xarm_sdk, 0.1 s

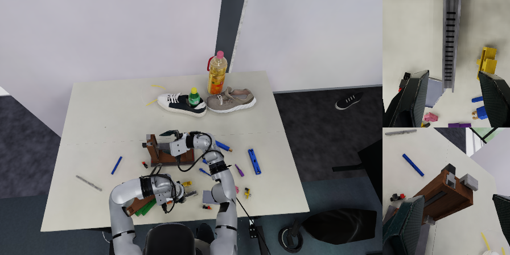R 394 45 246, 16 92 -36, 76 12 64, 60. L 232 -16 73, 7 -22 -97, 97 26 1, 45. Camera 36 -40 1035, 47 -3 -88, -5 -100 1
right.set_servo_cartesian([394.1, 45.4, 245.7, 119.5, -42.8, 149.0])
right.set_gripper_position(622)
left.set_servo_cartesian([232.1, -15.8, 73.3, 179.3, 13.2, 104.8])
left.set_gripper_position(464)

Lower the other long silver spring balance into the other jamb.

right.set_servo_cartesian([394.2, 45.3, 245.7, 119.4, -42.8, 149.0])
right.set_gripper_position(625)
left.set_servo_cartesian([229.3, -16.0, 69.0, 179.5, 12.4, 104.1])
left.set_gripper_position(461)
